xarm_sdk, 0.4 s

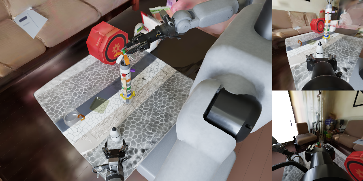R 459 -19 421, 49 81 -32, 85 -52 -1, 35. L 314 259 79, 61 -62 -49, -71 -70 -1, 80. Camera 28 449 992, 36 -46 -82, -79 -62 0
right.set_servo_cartesian([458.8, -19.1, 420.9, -178.7, -71.3, 57.3])
right.set_gripper_position(335)
left.set_servo_cartesian([313.7, 258.6, 78.6, -178.8, -60.8, -46.7])
left.set_gripper_position(773)

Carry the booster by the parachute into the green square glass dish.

right.set_servo_cartesian([459.7, -19.2, 419.8, -179.1, -71.2, 57.6])
right.set_gripper_position(332)
left.set_servo_cartesian([306.1, 267.2, 88.1, -178.7, -60.9, -46.6])
left.set_gripper_position(777)
